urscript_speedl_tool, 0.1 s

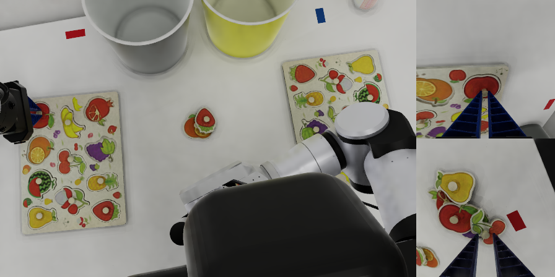R 16 1085 94, 10 99 14, -33 16 -93, 25. L -372 1091 292, 11 97 22, -18 -19 96, 11. Camera 1112, 0 98 21, 100 0 0

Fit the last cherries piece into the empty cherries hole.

speedl(in_tool([0.000, 0.000, 0.000, 0.00, 0.00, 0.00]), a=5) # right
rq_move(255) # right
speedl(in_tool([-0.003, 0.006, -0.002, 0.00, 0.00, 0.00]), a=5) # left
rq_move(193) # left
